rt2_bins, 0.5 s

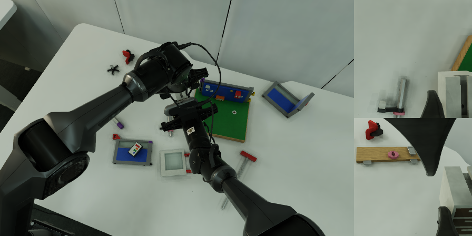R 476 80 115, 79 47 -38, 57 -80 18, 34. L 493 101 161, 33 3 -94, 55 -82 17, 57. Camera 164 -1 733, 38 13 -92, 31 -95 0

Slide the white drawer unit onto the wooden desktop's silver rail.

0 146 81 132 143 177 109 255 162 132 144 119 105 62 72
